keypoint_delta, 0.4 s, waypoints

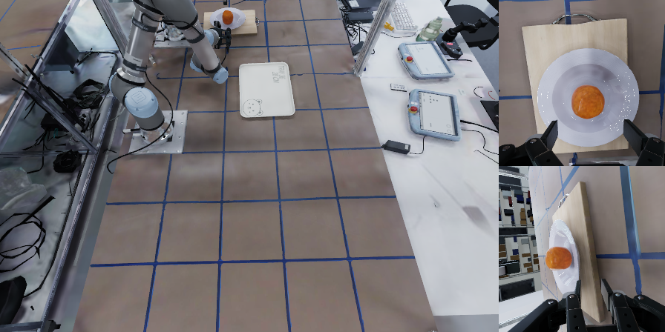R -185 920 1342, 13 51 85, -8 86 -51, 27. L -154 846 1538, -1 100 0, -2 0 -100, 82. Camera 1003, -2 88 47, 100 2 0

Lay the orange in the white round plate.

done
